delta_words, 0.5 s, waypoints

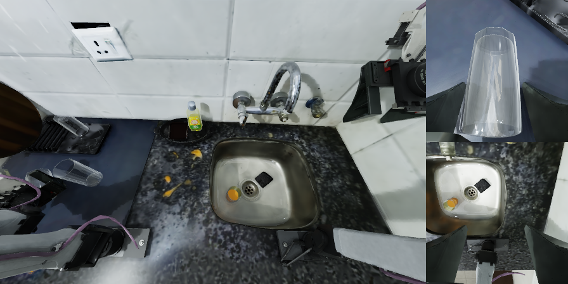R 360 247 216, 1 90 43, 100 0 -2, 87. L -613 520 112, -62 43 66, 73 -1 69, 86. Camera 543, 0 86 51, 100 0 0

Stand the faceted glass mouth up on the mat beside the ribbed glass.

R right 0 tipaway 0 L right 1 up 4 away 3 tipaway 1 cw 1 tipleft 1 open 1
